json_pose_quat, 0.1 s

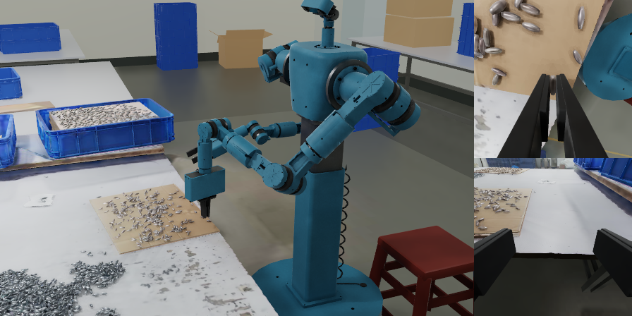R 384 -421 77, 93 0 -36, 1 -100 2, 72. L 474 66 49, 1 -2 -100, -95 -32 0, 5. Camera 942 1677 861, -32 -88 -34, -94 34 0
{"right": {"position": [0.384, -0.421, 0.077], "rotation": [0.005, 0.825, 0.011, 0.565], "gripper": 0.072}, "left": {"position": [0.474, 0.066, 0.049], "rotation": [0.005, 0.814, -0.581, 0.009], "gripper": 0.005}}

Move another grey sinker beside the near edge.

{"right": {"position": [0.385, -0.421, 0.078]}, "left": {"position": [0.469, 0.069, 0.038], "rotation": [0.003, 0.795, -0.606, 0.006], "gripper": 0.000}}
